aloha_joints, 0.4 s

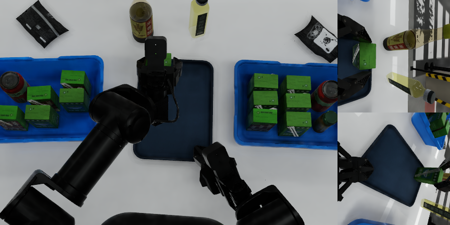R joints 15 -20 23 -111 -5 41 7, 371 -81 20, 60 40 -69, 56 -83 1, 0. L joints -30 7 -39 -72 49 36 44, 599 26 96, 71 -1 -71, -1 -100 2, 70. Camera 134 -10 1176, 28 1 -96, 3 -100 0
[-0.520, 0.118, -0.684, -1.259, 0.860, 0.624, 0.771, 0.71, 0.260, -0.354, 0.395, -1.937, -0.084, 0.721, 0.116, 0.00]

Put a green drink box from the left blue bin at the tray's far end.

[-0.452, 0.195, -0.682, -1.500, 0.959, 0.717, 0.919, 0.71, 0.264, -0.355, 0.396, -1.934, -0.085, 0.734, 0.115, 0.00]
